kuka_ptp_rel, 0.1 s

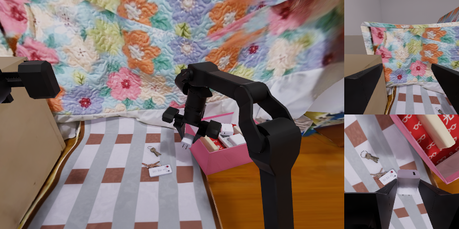R joints 21 115 107 -77 -5 46, 370 -91 146, 5 11 -99, -41 -90 -12, 32. L joints 5 37 62 -23 0 0, 246 271 445, 100 9 4, 9 -100 -1, 86. Camera -121 -22 569, 84 -2 -55, -3 -100 0

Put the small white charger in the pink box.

R: PTP_REL {A1 -2.06, A2 0.33, A3 2.96, A4 -1.64, A5 0.84, A6 -3.08}
R: GRIP(0.0)
